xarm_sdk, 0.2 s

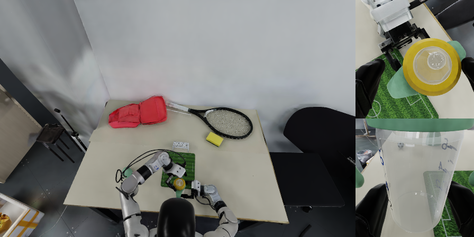R 264 -9 47, 2 100 -7, 100 -2 0, 59. L 273 -6 142, -36 -56 -74, -85 53 1, 81. Camera -45 6 1042, 63 2 -78, 6 -100 2
right.set_servo_cartesian([263.6, -9.3, 47.3, -176.3, -86.0, 85.4])
right.set_gripper_position(612)
left.set_servo_cartesian([272.8, -6.2, 142.2, 179.6, -42.0, -121.8])
left.set_gripper_position(838)

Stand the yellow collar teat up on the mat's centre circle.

right.set_servo_cartesian([262.7, -6.6, 49.0, -167.2, -86.5, 81.6])
right.set_gripper_position(185)
left.set_servo_cartesian([266.8, 1.8, 138.2, 179.2, -41.6, -128.4])
left.set_gripper_position(850)
